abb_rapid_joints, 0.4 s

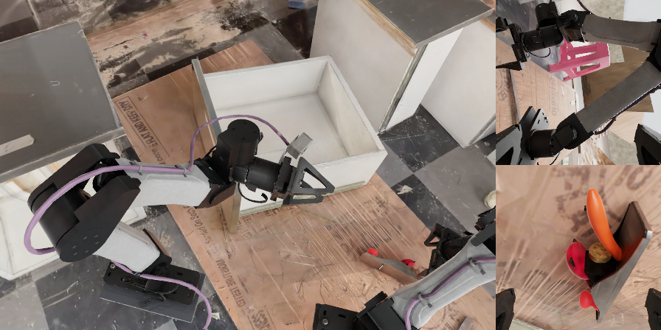R joints -44 119 53 -35 -15 56, 218 -377 83, 4 31 -95, -98 18 1, 88. L joints -35 79 28 39 57 -67, 191 -77 357, -5 -99 -11, -23 -10 97, 78. Camera -153 -20 991, 50 12 -86, 24 -97 0
T_ROB_R: MoveAbsJ [-43.5,119.0,53.2,-34.7,-14.7,55.6], vmax, fine, tool0;
T_ROB_R: g_MoveTo 88.4;
T_ROB_L: MoveAbsJ [-35.1,79.0,28.0,39.1,56.9,-67.2], vmax, fine, tool0;
T_ROB_L: g_MoveTo 78.1;

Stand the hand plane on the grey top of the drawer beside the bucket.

T_ROB_R: MoveAbsJ [-44.3,118.5,51.9,-35.6,-13.3,58.7], vmax, fine, tool0;
T_ROB_R: g_MoveTo 89.6;
T_ROB_L: MoveAbsJ [-35.9,78.9,26.6,44.6,60.8,-69.1], vmax, fine, tool0;
T_ROB_L: g_MoveTo 78.4;
